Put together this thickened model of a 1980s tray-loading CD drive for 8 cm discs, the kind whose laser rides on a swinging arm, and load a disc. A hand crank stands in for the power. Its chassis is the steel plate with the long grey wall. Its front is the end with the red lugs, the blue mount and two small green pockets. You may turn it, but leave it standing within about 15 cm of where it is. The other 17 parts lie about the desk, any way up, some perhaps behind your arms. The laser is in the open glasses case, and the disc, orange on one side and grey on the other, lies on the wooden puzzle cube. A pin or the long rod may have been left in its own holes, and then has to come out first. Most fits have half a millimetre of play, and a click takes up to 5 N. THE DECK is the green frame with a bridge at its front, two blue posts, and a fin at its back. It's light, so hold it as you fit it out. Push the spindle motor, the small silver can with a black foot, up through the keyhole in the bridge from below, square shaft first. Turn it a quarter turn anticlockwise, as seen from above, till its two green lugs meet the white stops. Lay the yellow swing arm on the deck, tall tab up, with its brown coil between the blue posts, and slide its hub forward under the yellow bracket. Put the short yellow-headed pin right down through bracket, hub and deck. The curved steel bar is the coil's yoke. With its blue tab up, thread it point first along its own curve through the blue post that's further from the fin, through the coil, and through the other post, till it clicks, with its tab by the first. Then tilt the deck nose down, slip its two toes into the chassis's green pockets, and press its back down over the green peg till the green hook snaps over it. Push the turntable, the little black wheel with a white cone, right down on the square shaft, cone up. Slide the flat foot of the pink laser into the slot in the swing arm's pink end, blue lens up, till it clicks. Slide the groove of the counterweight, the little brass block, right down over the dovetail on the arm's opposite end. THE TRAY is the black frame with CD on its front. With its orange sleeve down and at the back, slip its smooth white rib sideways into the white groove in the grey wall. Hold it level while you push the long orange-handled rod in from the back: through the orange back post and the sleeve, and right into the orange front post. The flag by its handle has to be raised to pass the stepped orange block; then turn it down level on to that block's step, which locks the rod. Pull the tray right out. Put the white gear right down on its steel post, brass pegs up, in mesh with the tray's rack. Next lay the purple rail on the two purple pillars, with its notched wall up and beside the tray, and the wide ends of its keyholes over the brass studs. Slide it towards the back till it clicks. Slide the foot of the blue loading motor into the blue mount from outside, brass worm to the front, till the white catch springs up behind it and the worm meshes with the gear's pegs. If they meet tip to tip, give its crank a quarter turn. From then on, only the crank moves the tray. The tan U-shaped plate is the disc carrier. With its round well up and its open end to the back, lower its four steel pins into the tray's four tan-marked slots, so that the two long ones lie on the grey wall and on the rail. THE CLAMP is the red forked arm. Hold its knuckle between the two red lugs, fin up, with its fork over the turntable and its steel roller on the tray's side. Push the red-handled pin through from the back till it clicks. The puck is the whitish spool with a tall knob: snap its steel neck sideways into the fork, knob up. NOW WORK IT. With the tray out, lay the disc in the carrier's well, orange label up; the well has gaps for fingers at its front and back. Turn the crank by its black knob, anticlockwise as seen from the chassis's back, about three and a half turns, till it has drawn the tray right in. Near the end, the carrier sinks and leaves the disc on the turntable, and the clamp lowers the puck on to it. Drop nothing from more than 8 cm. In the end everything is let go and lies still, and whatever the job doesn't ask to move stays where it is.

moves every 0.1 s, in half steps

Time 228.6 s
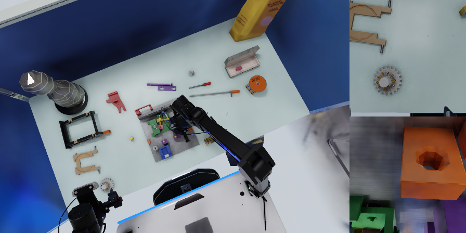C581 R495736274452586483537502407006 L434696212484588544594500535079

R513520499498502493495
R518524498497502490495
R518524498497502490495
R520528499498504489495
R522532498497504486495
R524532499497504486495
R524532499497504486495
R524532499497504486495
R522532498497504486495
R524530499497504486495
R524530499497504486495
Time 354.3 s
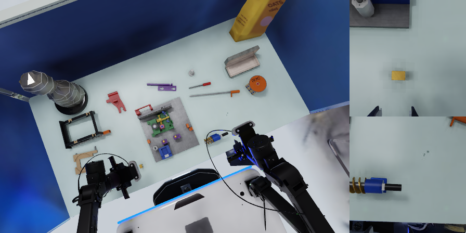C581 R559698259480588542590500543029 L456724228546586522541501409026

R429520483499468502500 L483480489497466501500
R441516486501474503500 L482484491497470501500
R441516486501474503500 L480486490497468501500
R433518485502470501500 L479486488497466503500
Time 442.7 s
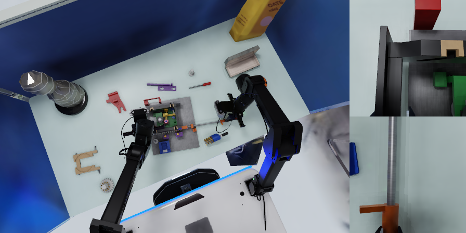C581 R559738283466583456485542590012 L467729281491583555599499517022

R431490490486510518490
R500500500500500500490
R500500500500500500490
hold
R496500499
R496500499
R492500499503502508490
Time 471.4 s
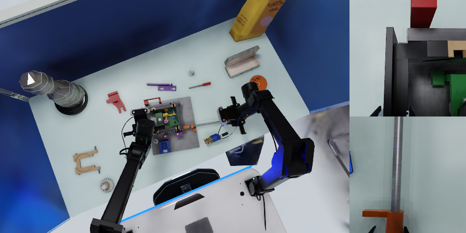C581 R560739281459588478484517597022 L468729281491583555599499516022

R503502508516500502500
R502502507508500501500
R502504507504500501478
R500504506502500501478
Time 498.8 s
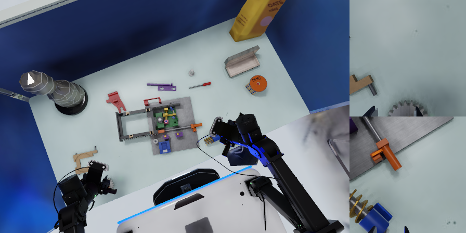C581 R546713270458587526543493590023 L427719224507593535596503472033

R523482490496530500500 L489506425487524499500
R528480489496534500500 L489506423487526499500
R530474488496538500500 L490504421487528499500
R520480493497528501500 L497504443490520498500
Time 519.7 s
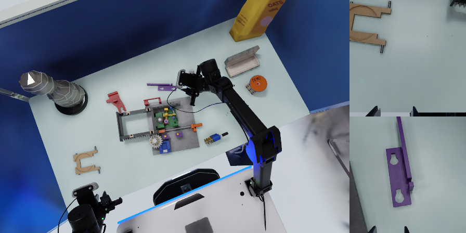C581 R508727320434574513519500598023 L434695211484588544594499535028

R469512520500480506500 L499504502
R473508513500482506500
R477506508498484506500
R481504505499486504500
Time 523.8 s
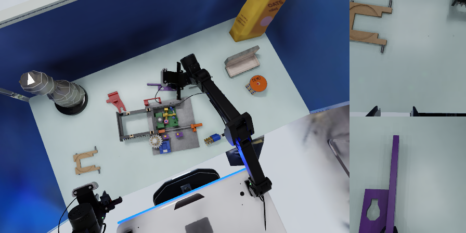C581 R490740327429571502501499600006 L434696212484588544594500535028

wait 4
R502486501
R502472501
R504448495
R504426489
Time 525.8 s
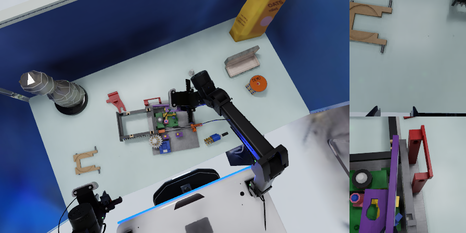C581 R500714294431572496495500600006 L434696212484588544594500535028

R477506427500488506495
R480506430500490504495
R481506433500490504495
R484508438500492504495
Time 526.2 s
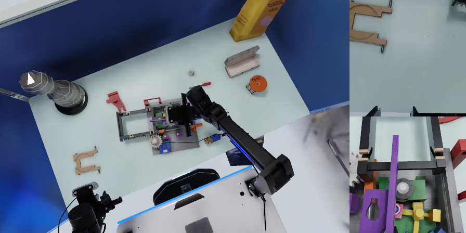C581 R497716281431572492488500599006 L434696212484588544594500535028

R485508449499492504495
R487506461499494504495
R489504468499496504495
R491502473500496504495
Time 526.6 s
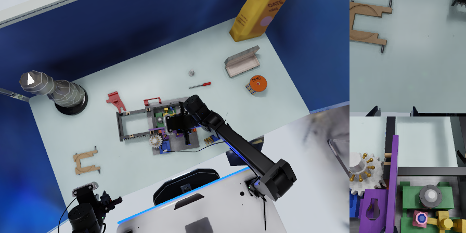C581 R495719273431572489485501599006 L434696212484588544594500535028

R493498484
R494498489
R494502489
R492504486499496502495
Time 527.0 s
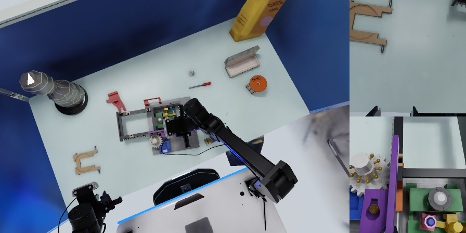C581 R495720271431572489485500599006 L434696212484588544594500535028

R494504487
R494506487
R494506487
R494498493
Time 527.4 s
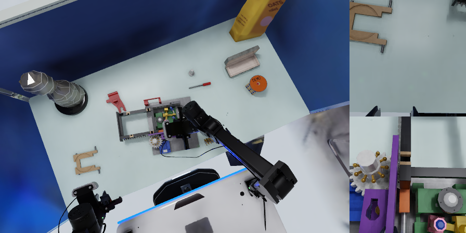C581 R495722269432572489484500599006 L434696212484588544594500535028

R495494496
R496494499
R496494499
R496494499
R496494499
R497494497
R497494497
R497496497
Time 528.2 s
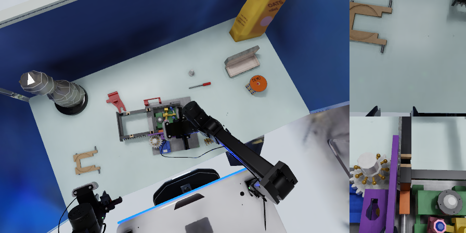C581 R494722269431572489484500599006 L434696212484588544594500535028

hold
hold
hold
hold
R497506501497498501495
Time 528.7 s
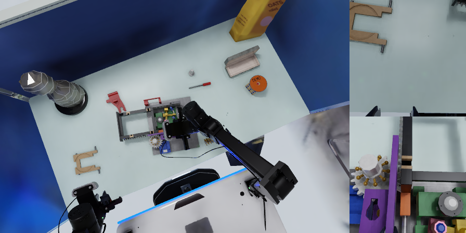C581 R494721269431571488483500599006 L434696212484588544594500535028

R497512501497498503495
R497518501497498503495
R499520502
R501522503
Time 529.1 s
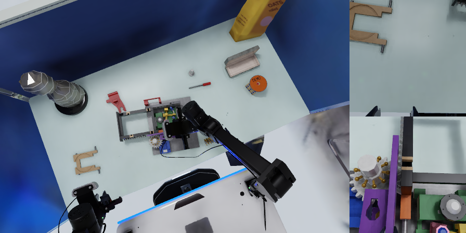C581 R493723269429569486482501598006 L434696212484588544594500535028

R501522503
R502518501
R502512501
R500508500
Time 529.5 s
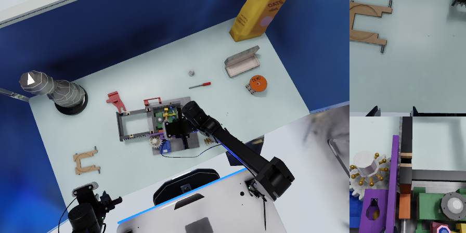C581 R493725269429569487482501598006 L434696212484588544594500535028

R500508500
R502508501
R502508501
R503506499
R501502498
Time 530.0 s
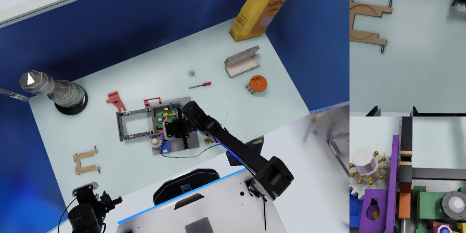C581 R493726269430570486483502598006 L434696212484588544594500535028

R500502500
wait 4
R501502503
R501506503498502499495
R501504503
hold
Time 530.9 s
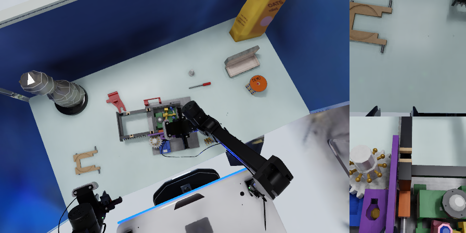C581 R494727269430570486482502598006 L434696212484588544594500535028

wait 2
R500506500
R500512500
R500512500
R500512500
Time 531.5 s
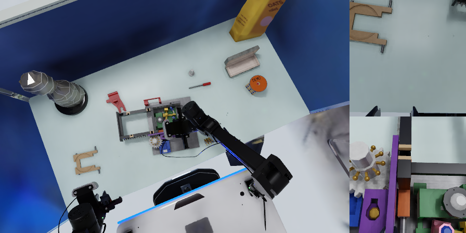C581 R493728269430570486483502598006 L434696212484588544594500535028

R500514500
R503512499
R503510499
R502508501
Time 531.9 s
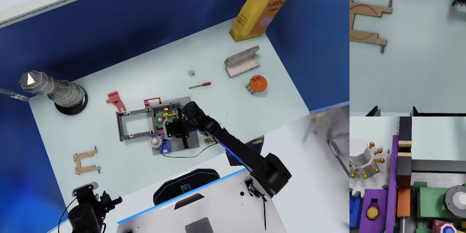C581 R493729269429569486483502598006 L434696212484588544594500535028

R504508500
R504508500
R504508500
R504508500
R504508500
R504508500
R504508500
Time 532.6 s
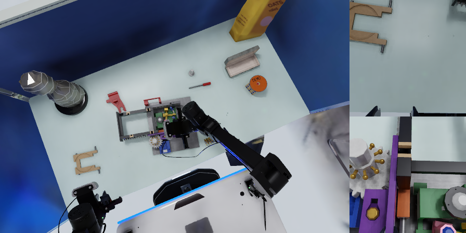C581 R493729269429569486482502598006 L434696212484588544594500535028

R504508501
R504508501
R510506502
R516504504
R518502503
R522506504
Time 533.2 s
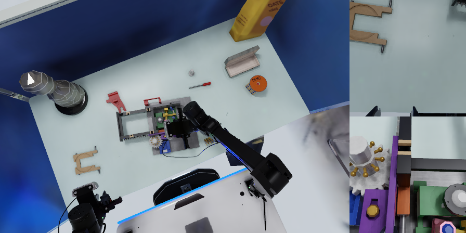C581 R494729269428568486483502598006 L434696212484588544594500535028

R523510507500504494495
R525512508499504491495
R529516509498506489495
R532518510499508487495
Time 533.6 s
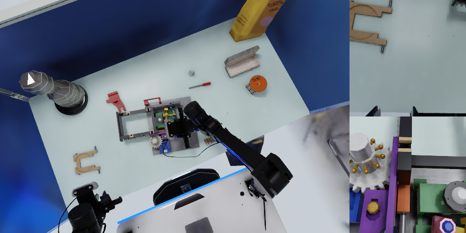C581 R495730270428568486483502598006 L434696212484588544594500535028

R532520512499508487495
R522518511501506487495
R520518510502506488495
R520518510502506488495
R522518511502506488495
R522518511502506488495
R520518510502506488495
R520518510502506488495
R522518511502506488495
R521516512502506488495
R522516515502506488495
R524514516502508488495
R523512518502508488495
R523514518502508488495
R524514516502508488495
R524514516502508488495
R524514516502508488495
R523514518502508488495
R523514518502508488495
R524512516502508488495
R524514516502508488495
R518510514504506491495
R513508510503504493495
R509506505502504494495
R505504504501502496495
R500502500
R498500499501500498495
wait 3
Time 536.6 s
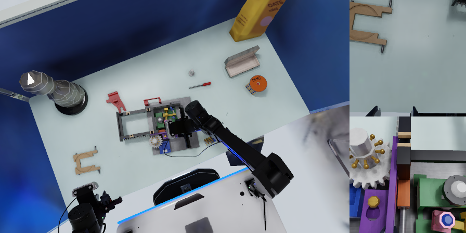C581 R496730270429569486483503599006 L434696212484588544594500535028

hold
hold
R500500500501500498514
R500500500500500500507
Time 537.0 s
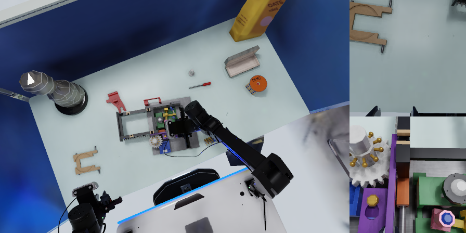C581 R496730270430570487484502599011 L434696212484588544594500535028

hold
R497496497
R497496497
R497496497
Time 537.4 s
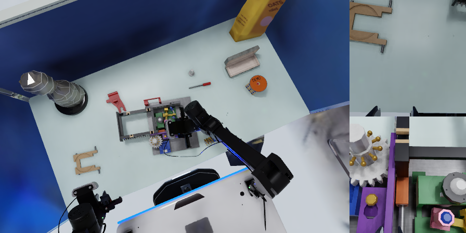C581 R496730270430570487484502599012 L434696212484588544594500535028

R497496497
R504490500
R510486502
R525472503
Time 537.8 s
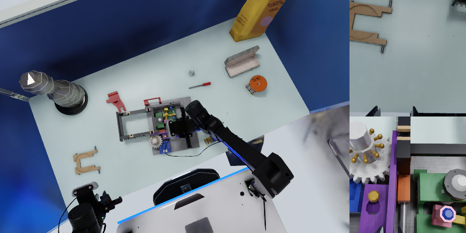C581 R498730270430570486484504599012 L434696212484588544594500535028

R535458505
R538452506
R536454506
R520468504
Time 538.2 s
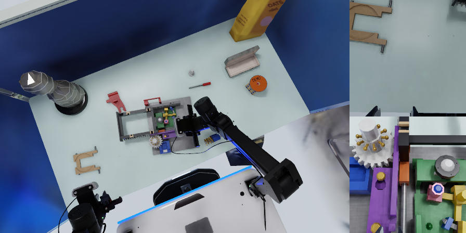C581 R505723271430570486484504599012 L434696212484588544594500535028

R506480500
R498490499
R496490499
R496488499
R496488499
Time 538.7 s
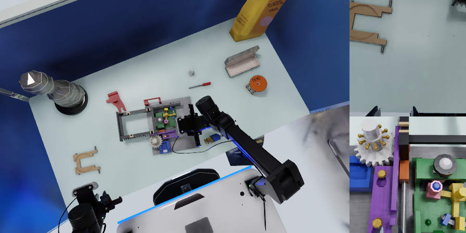C581 R505722272430570486484504599012 L434696212484588544594500535028

R497490501
R497494501
hold
hold
hold
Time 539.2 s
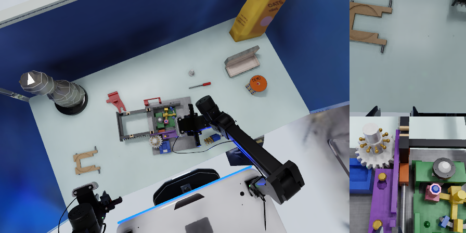C581 R505721272429569486483503599012 L434696212484588544594500535028

R523500496503496493527
R546502492506494485527
R568506490508492475516
R581510491510492469500
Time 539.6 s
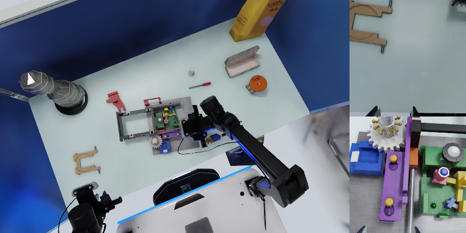C581 R513721270436575485479502598039 L434696212484588544594500535028

R580512488509492471500
R580510488509492471500
R582514487510492469500
R580514486508492469500
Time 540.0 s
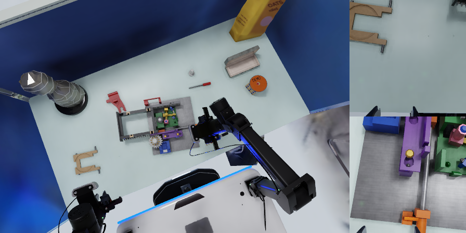C581 R526721268449585487474499597039 L434696212484588544594500535028

R582514487508492469500
R579512486507492471500
R572512487506492472500
R556510490504494478500
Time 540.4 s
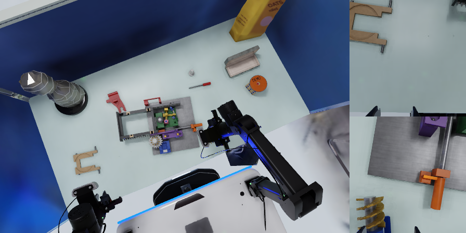C581 R538721266463592489470499595039 L434696212484588544594500535028

R548510493503496482500
R541508494502496484500
R537508493502496484500
R531508493501498486500
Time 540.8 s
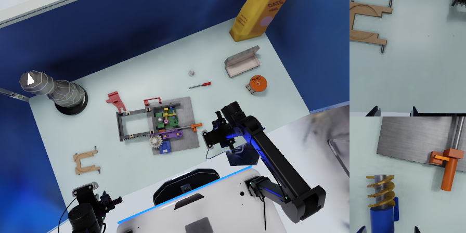C581 R543721265469595490467499594039 L434696212484588544594500535028

R528508494501498487500
R527508496500498489500
R527508496502498490500
R527508496502498490500
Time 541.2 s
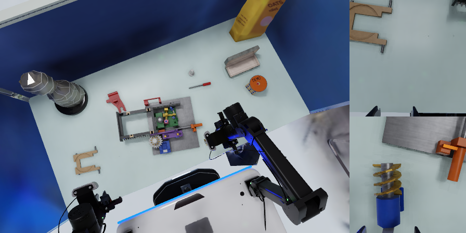C581 R547722264473596491466499594039 L434696212484588544594500535028

R520508497500500489500
R516508498499500491500
R511506498498500493500
R510506497
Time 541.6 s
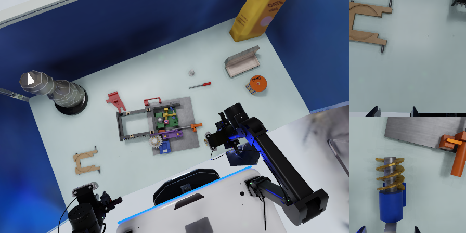C581 R548722264475596492465499594039 L434696212484588544594500535028

R510506497
R509506499
R507506498
R504504500
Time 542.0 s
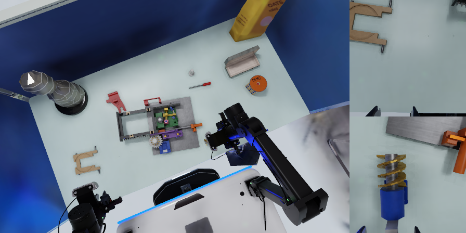C581 R549722264477597491465500594039 L434696212484588544594500535028

hold
hold
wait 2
R498512499501498503500
R497524497503496503500
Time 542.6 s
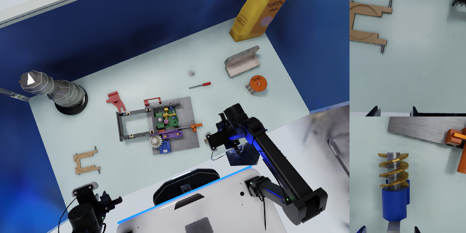C581 R550724263477597491465501594039 L434696212484588544594500535028

R490532498505496504500
R487530501504496506500
R489522502504496506500
R489520502
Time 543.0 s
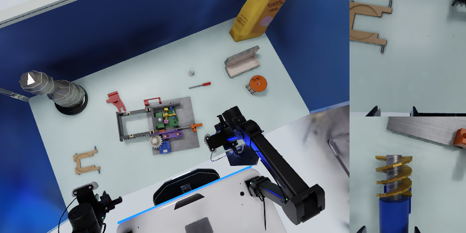C581 R549730263476597492463498593039 L434696212484588544594500535028

R487518499
R487516499
R489512500
R489512500
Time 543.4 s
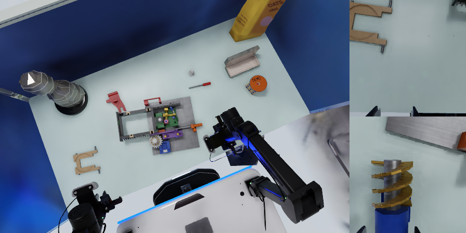C581 R548733263476597493462498592039 L434696212484588544594500535028

R489512500
R489514500
R490508498
R492502499
